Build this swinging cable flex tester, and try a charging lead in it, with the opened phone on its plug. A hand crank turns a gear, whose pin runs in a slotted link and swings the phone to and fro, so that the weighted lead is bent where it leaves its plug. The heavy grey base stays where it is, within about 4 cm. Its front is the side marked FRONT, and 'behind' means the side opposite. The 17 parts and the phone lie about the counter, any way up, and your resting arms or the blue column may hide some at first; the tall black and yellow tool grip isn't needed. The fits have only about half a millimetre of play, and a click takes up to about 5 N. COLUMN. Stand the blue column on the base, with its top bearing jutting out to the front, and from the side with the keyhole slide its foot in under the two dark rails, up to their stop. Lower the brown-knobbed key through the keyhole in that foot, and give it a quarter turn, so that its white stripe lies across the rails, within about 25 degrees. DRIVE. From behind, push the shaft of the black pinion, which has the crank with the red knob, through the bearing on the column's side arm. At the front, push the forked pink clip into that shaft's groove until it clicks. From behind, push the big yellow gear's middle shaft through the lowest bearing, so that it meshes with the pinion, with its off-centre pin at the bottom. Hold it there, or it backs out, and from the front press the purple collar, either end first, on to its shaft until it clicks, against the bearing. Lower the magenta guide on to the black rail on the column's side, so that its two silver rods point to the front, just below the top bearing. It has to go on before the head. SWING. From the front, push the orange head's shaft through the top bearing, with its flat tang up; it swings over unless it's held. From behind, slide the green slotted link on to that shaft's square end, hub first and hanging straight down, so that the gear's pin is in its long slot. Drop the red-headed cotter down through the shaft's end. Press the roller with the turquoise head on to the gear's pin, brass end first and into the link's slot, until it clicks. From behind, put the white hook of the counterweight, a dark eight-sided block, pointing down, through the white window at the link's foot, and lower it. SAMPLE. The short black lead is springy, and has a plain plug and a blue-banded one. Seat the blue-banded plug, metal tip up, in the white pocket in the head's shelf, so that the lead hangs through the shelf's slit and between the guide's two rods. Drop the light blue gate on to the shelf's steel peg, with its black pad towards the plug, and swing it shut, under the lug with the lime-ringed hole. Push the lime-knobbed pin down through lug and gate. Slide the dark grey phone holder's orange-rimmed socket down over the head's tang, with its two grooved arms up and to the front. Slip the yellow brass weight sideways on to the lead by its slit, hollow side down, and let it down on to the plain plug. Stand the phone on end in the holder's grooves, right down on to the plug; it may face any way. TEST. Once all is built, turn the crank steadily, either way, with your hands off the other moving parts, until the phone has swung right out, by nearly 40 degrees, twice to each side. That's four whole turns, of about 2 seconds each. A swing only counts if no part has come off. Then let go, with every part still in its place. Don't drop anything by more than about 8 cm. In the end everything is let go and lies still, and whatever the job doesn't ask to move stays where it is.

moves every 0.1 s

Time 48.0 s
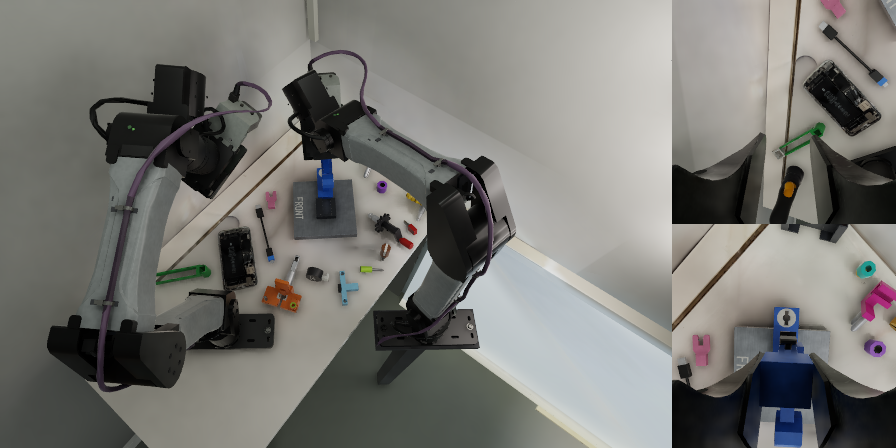C562 R493670387493573568599500511034 L443650353504586550579528445036

R499497503
R499497502
R499498502
R499498502
R499498502
R500498502
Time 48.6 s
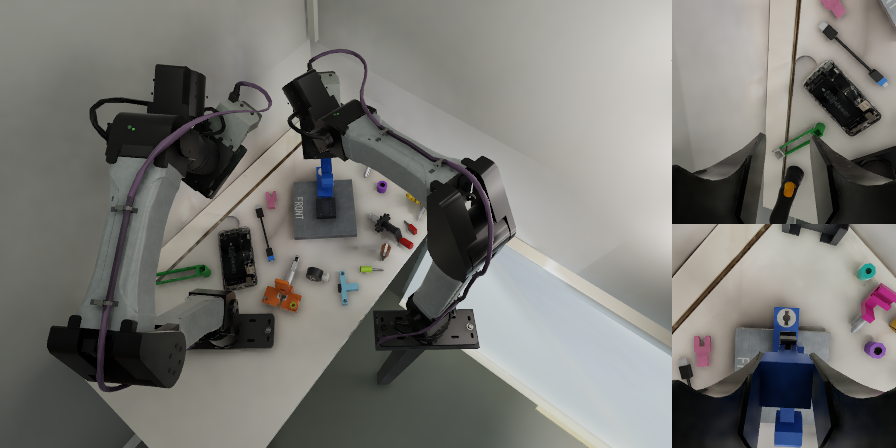C562 R492670388493573568599500511034 L443650353504586550579528445036

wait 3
R500500499
R499500497
R499500495
R499501494
R499502492
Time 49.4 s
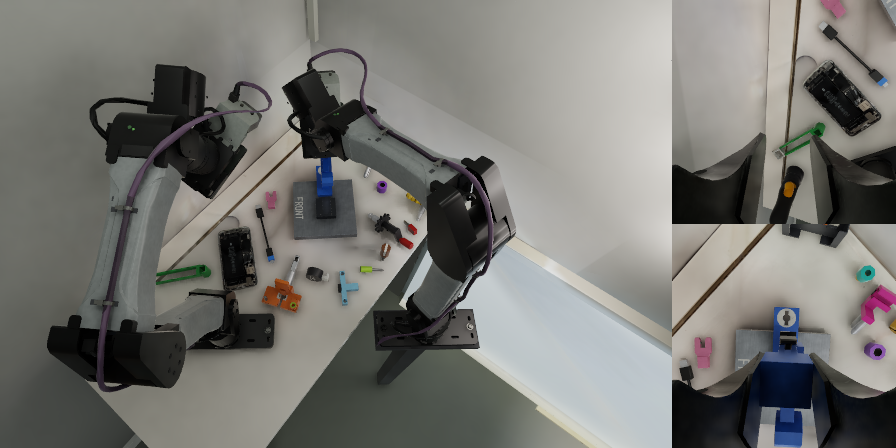C562 R492669388493572569599500511034 L443650353504586550579528445036

R500503491
R501504491
R501505490
R501505490
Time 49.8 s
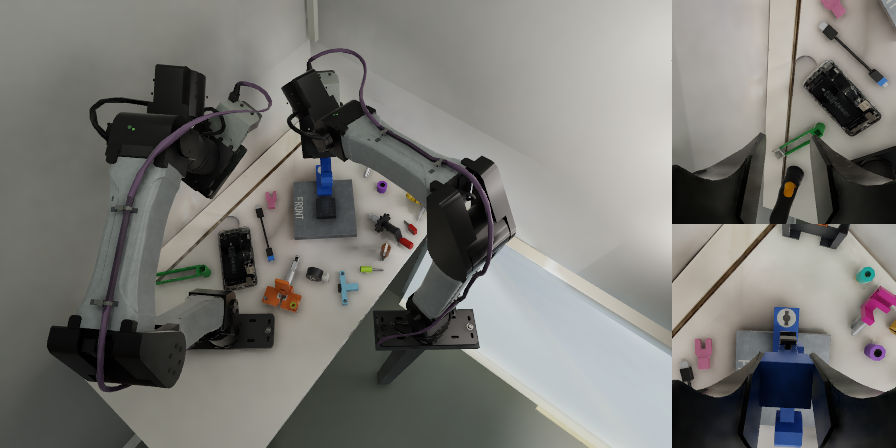C562 R492669388493572569599500511034 L443650353504586550579528445036

R502505490
R502504490
R502504491
R502505491
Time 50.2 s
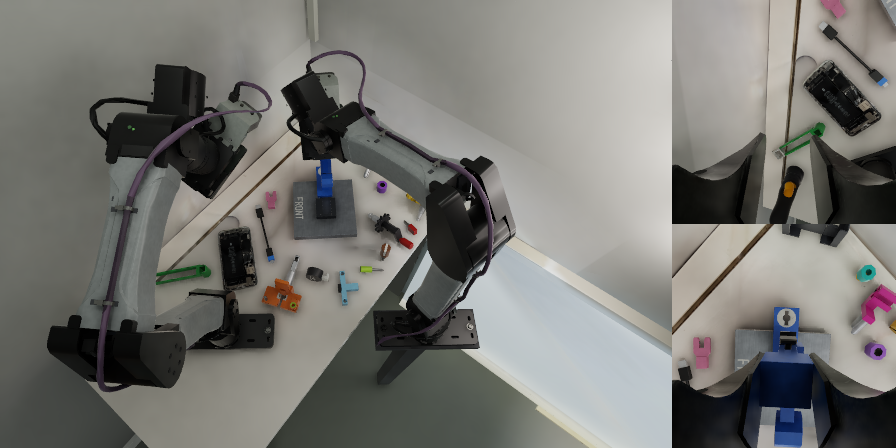C562 R492670388493572569599499511034 L443650353504586550579528445036

R502502492
R502501493
R501502495
R501501496
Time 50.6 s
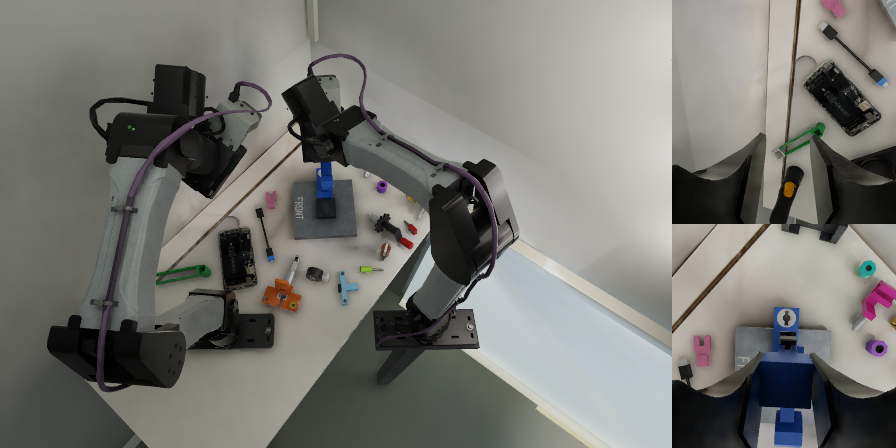C562 R492670386493572569600500510034 L443650353504586550579528445036

R501501497
R501501497
R501501498
R501501498
R501501498
R501501498
hold
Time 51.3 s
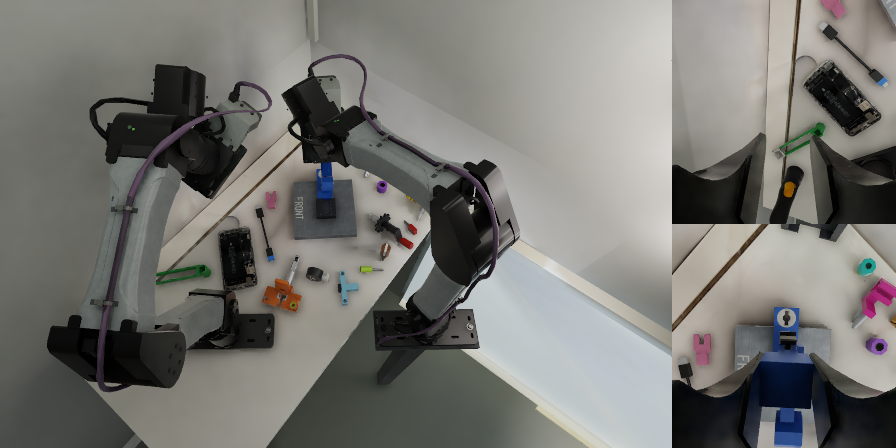C562 R493670386493572569600500510034 L443650353504586550579528445036

hold
hold
hold
R500500500500499500514
R499500501500500500514
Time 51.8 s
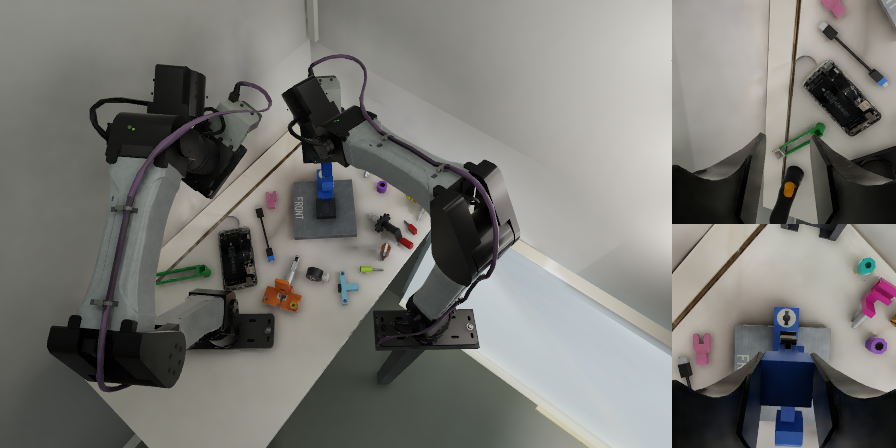C562 R493670386493572569600500510041 L443650353504586550579528445036

R499500501500500500512
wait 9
R500498499
R500496497
R500489493
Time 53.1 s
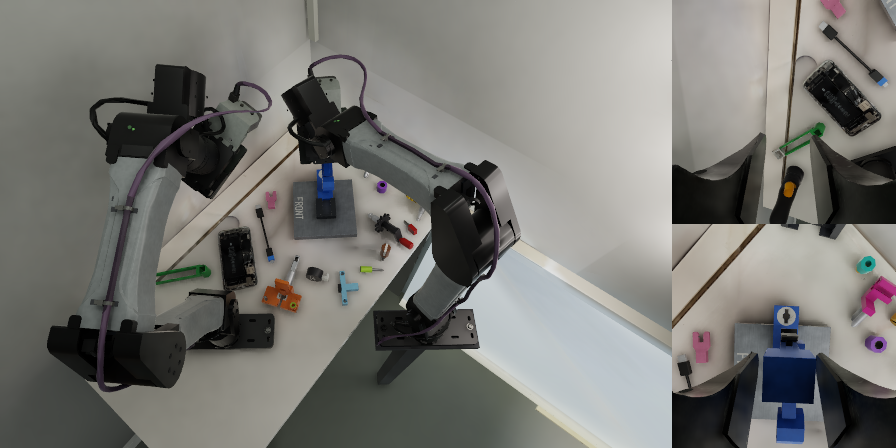C562 R493670385493573568599499510047 L443650353504586550579528445036

R501480490
R501470490500501502500
R501461491501502503500
R502463502499503505500
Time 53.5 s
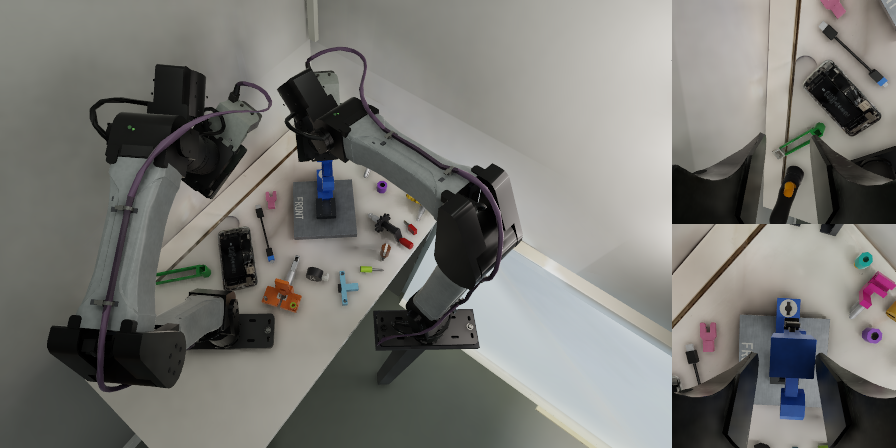C562 R492664383493573568599500511047 L443650353504586550579528445036

R502471511496504506500
R501486523490504507467
R499502532484503507467
R499526532478501504479
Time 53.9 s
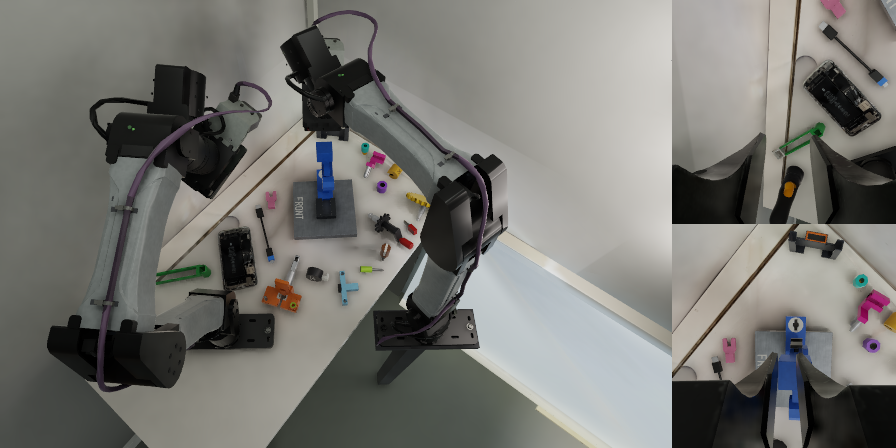C562 R491655392491575565600508506015 L443650353504586550579528445036

R498540526475499503500
R498537514479497502500
R498539508481497500500
R499540505482496499500
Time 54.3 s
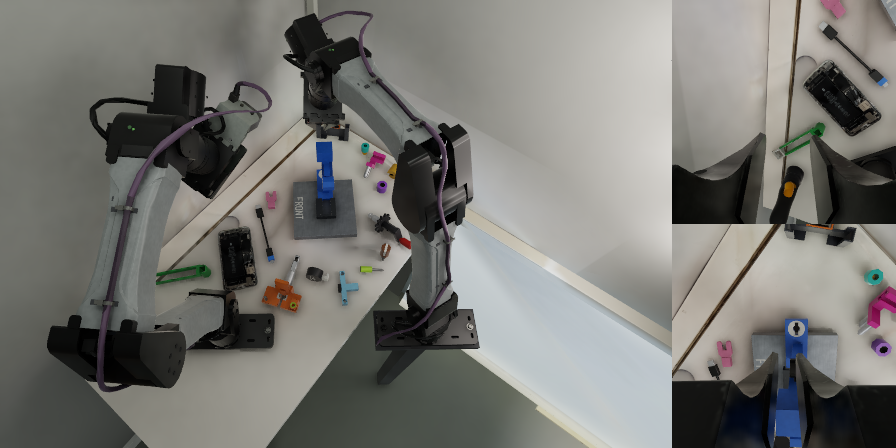C562 R490665399491586550600508503014 L443650353504586550579528445036

R500541508483496498500
R503549507482497497500
R505552504481497496500
R504551502482497496500
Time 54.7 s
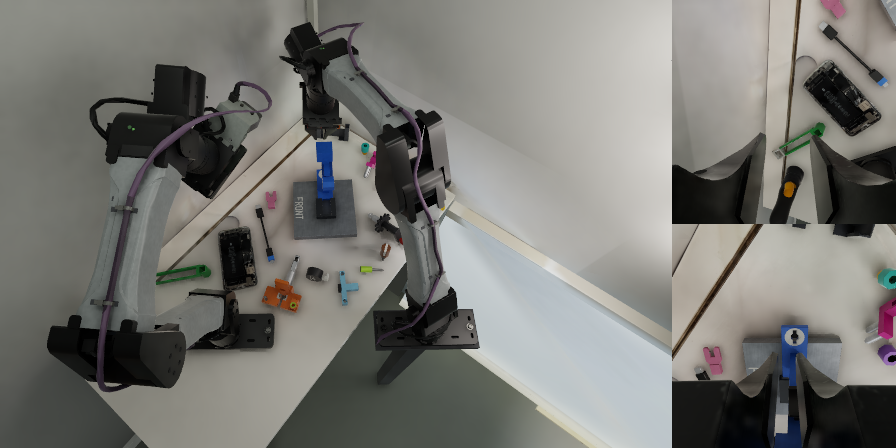C562 R490678402495593536600504503014 L443650353504586550579528445036

R504546499484497497500
R504540497485497498500
R504533496487497498500
R504528498489498499500
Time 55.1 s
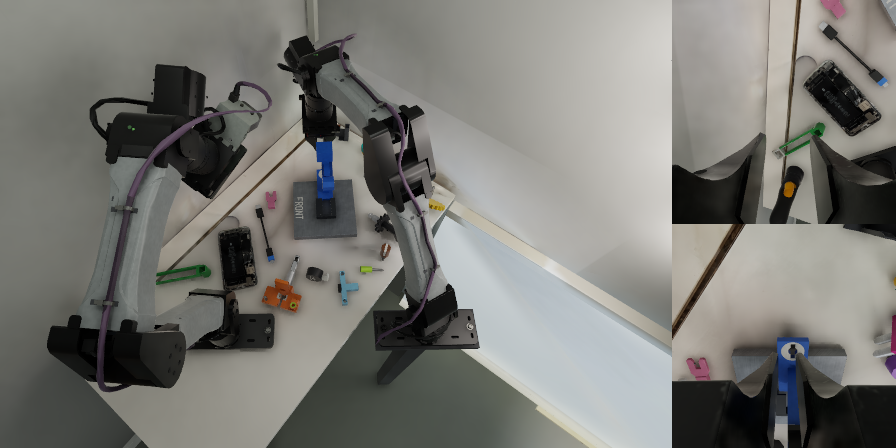C562 R490689403497596527600502505014 L443650353504586550579528445036

R504525496490498499500
R505523495491499499500
R505521496491499500500
R505520496491499500500
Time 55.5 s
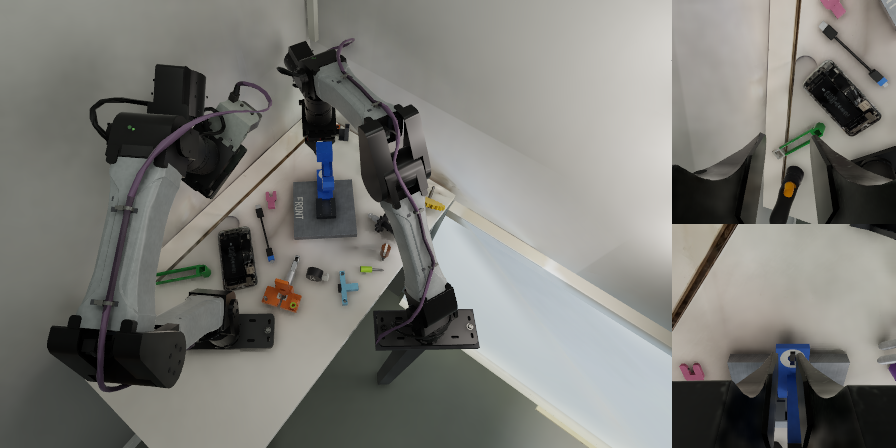C562 R490692403498597523600501505014 L443650353504586550579528445036

R505520496491499500500
R505521495491499499500
R504520494491499499500
R504517494492499500500
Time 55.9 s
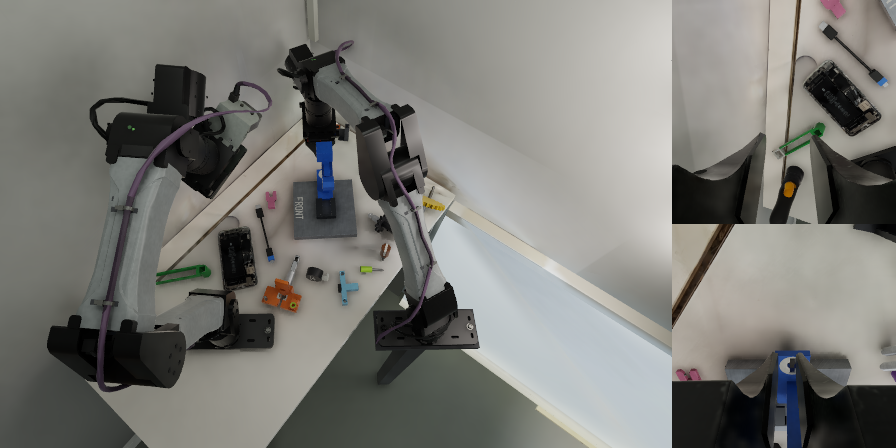C562 R490695404499598521600500505014 L443650353504586550579528445036

R504514494493499500500
R505512494494499500500
R505512494494499500500
R505512494494499500500
R505512494494499500500
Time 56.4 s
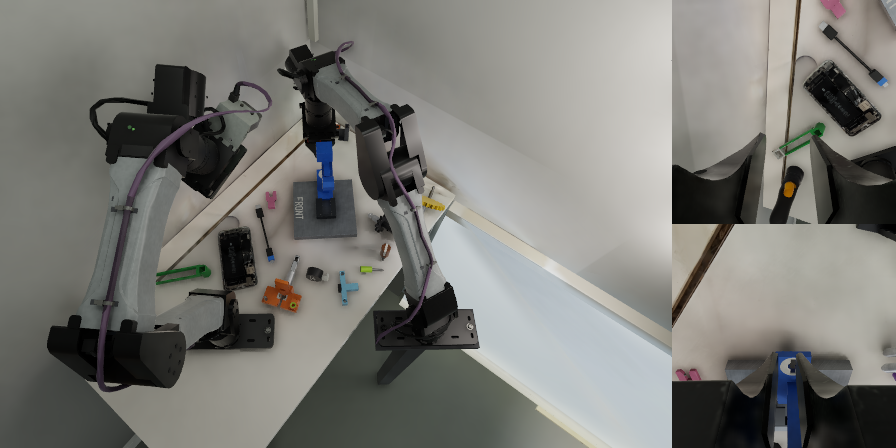C562 R490696404498598520600501505014 L443650353504586550579528445036

R505512494494499500500
R504510495495499499500
R502506496497499499500
R500501498
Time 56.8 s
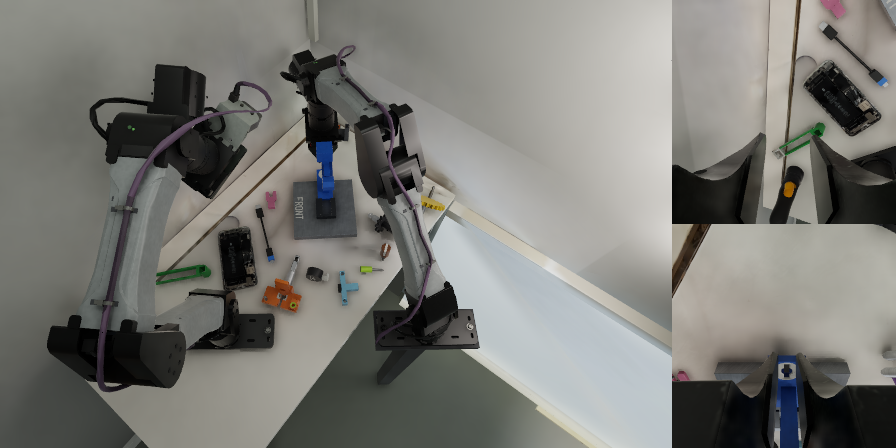C562 R492699402499599515600500506014 L443650353504586550579528445036

R499498500
R499498500
R498498501
R499498501
R499498501
R499498501
R499498501
R499498501
R499498501
R499500501
R499502500501501501500
R500507499
R500511498
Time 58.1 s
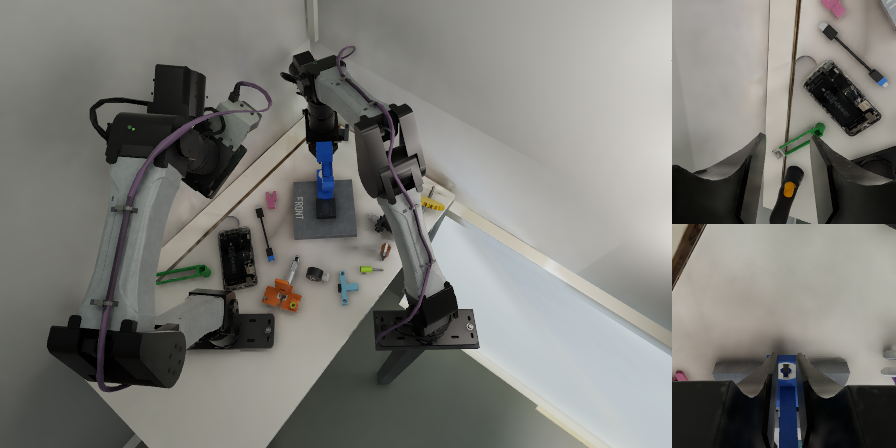C562 R492700402500599513600500506014 L443650353504586550579528445036

R498512494
R496507493
R496501492502501502500
R496495491503501503500
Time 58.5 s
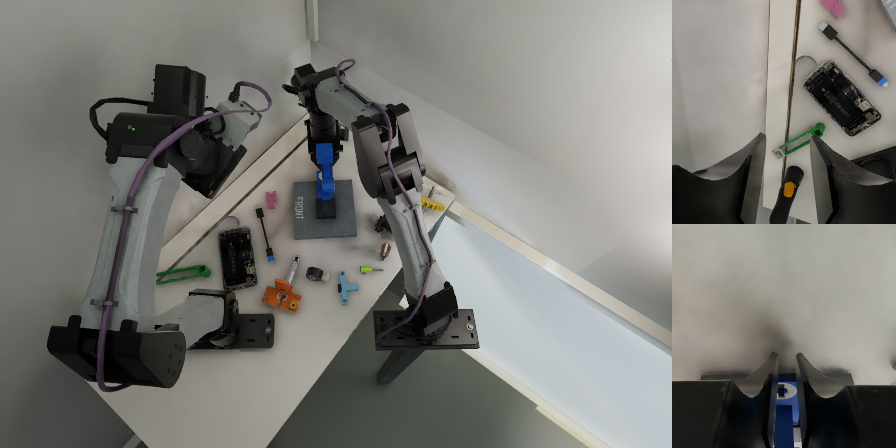C562 R493706399501599511600498506014 L443650353504586550579528445036

R495489489504501503500
R495485488505501503500
R494485488505502503500
R495486487504502503500
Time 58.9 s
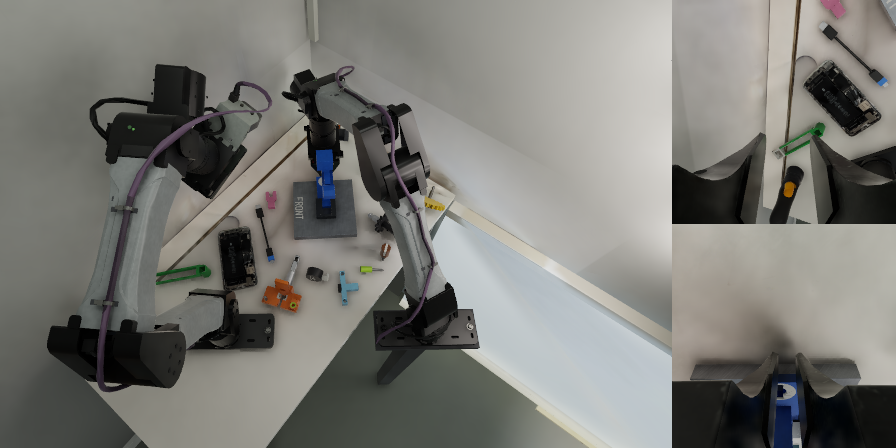C562 R493706395501599511600499507014 L443650353504586550579528445036

R496488487504502503500
R496489487504502503500
R496489490504503502500
R497490487502502502500
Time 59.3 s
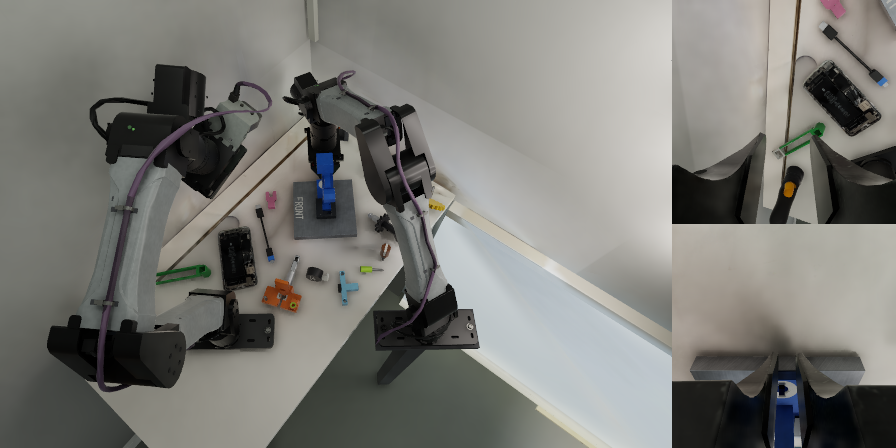C562 R493705393499599514600500506014 L443650353504586550579528445036

R497490484
R498491483
R498491481
R499492478
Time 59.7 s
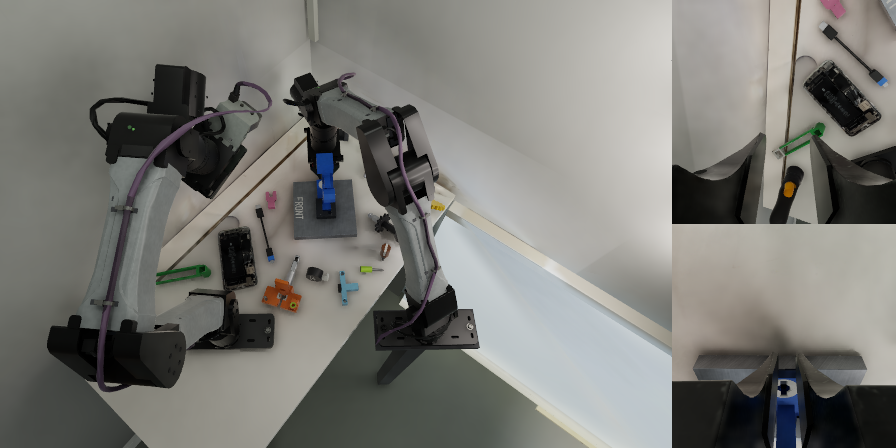C562 R493705393498599517600501506014 L443650353504586550579528445036

R499492477
R499493475497501500500
R499493476496501500500
R499494476495501500500
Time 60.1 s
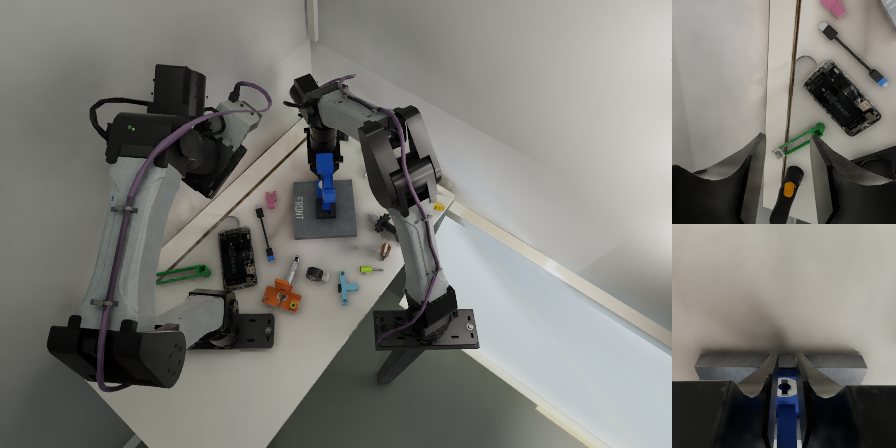C562 R492704393498598520600501506014 L443650353504586550579528445036

R500494476494501500500
R500494476494501500500
R500494476494501500500
R500494476494501500500
R500495476494501500500
